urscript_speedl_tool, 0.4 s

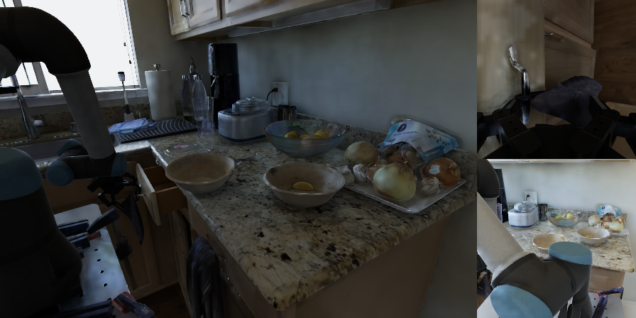R -444 500 896, 57 81 15, -72 57 -40, 85. Camera 350, -1 36 93, 100 4 0

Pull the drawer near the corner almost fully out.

speedl(in_tool([0.018, 0.185, -0.129, 0.01, -0.06, 0.01]), a=5)
rq_move(0)
